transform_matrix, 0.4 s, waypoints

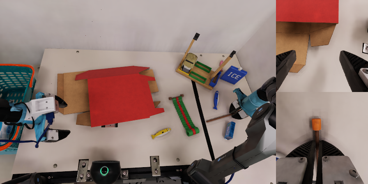R 258 -547 18, -1 -1 -100, -97 -25 1, 7. L 221 200 89, 16 -59 -79, -98 -19 -5, 92. Camera 2 -1 711, 47 -12 -88, -5 -99 10
right matrix: 0.247 -0.969 -0.007 0.258 -0.969 -0.247 -0.006 -0.547 0.004 0.008 -1.000 0.018; gripper: 0.007
left matrix: 0.126 -0.980 0.156 0.221 -0.784 -0.195 -0.589 0.200 0.607 -0.048 -0.793 0.089; gripper: 0.092

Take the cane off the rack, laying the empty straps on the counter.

right matrix: 0.247 -0.969 -0.014 0.258 -0.969 -0.247 -0.007 -0.547 0.004 0.015 -1.000 0.018; gripper: 0.026
left matrix: 0.126 -0.980 0.155 0.221 -0.785 -0.194 -0.588 0.200 0.606 -0.048 -0.794 0.089
